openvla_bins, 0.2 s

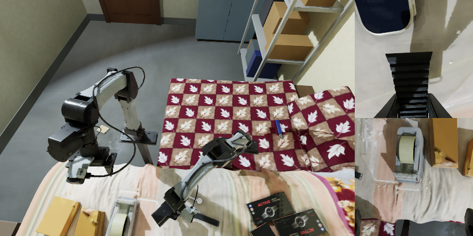R -279 188 617, 0 87 50, -100 -1 2, 97. L -18 437 870, -4 54 84, -41 76 -50, 26. Camera 1025, 0 -55 -84

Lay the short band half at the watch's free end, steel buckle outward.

128 128 128 128 128 128 252 128 128 129 128 128 129 33
